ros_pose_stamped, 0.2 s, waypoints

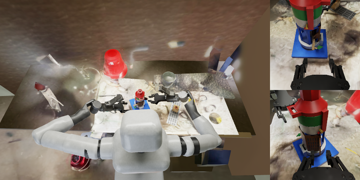R 407 -99 117, 20 88 -42, 98 -22 0, 29. L 345 82 110, 25 -78 -57, -95 -30 0, 55. Camera -124 25 1135, 52 -1 -86, -3 -100 -1
right_pose: {position: {x: 0.4066, y: -0.0986, z: 0.1166}, orientation: {x: -0.659, y: -0.526, z: -0.420, w: 0.337}}
right_gripper: {position: 0.0290}
left_pose: {position: {x: 0.3447, y: 0.0822, z: 0.1103}, orientation: {x: 0.716, y: -0.522, z: 0.374, w: 0.274}}
left_gripper: {position: 0.0547}

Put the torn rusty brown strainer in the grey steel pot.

right_pose: {position: {x: 0.4079, y: -0.0937, z: 0.1144}, orientation: {x: -0.659, y: -0.526, z: -0.419, w: 0.336}}
right_gripper: {position: 0.0282}
left_pose: {position: {x: 0.3445, y: 0.0821, z: 0.1102}, orientation: {x: 0.716, y: -0.522, z: 0.373, w: 0.274}}
left_gripper: {position: 0.0545}
